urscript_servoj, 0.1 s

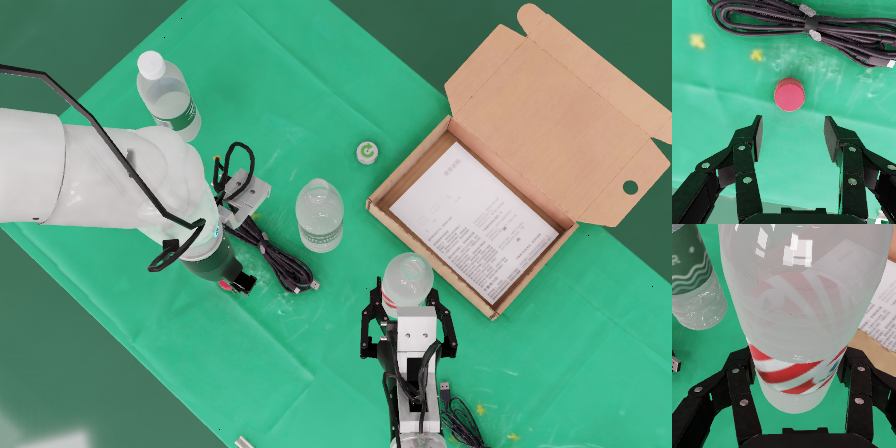R joints 65 -77 -91 42 -110 18 78, 522 41 60, 64 55 -54, 65 -76 -1, 59. L joints -107 63 118 -67 91 54 -144, 371 234 65, -1 0 -100, 16 -99 0, 52. Camera 311 -18 1181, 19 16 -97, 64 -77 0
servoj([1.1277, -1.3432, -1.5895, 0.7397, -1.9201, 0.3061, 1.3559]) # right
rq_move(114) # right
servoj([-1.8741, 1.0994, 2.0655, -1.1747, 1.5808, 0.9340, -2.5063]) # left
rq_move(133) # left

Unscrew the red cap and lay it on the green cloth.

servoj([1.1470, -1.4128, -1.7380, 0.5738, -1.9985, 0.4160, 1.5557]) # right
rq_move(213) # right
servoj([-1.9676, 1.0729, 2.0586, -1.2451, 1.5591, 0.9931, -2.5269]) # left
rq_move(131) # left
